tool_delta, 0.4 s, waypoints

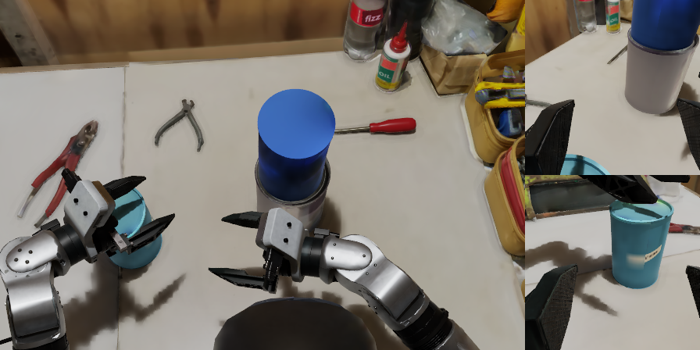R -55 707 243, -96 19 21, 21 2 98, 65. L -147 684 300, 75 26 61, 63 1 -78, 64. Camera 864, -1 90 44, 100 1 0

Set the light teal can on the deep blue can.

R492529598503490499499 L425460400503500497499
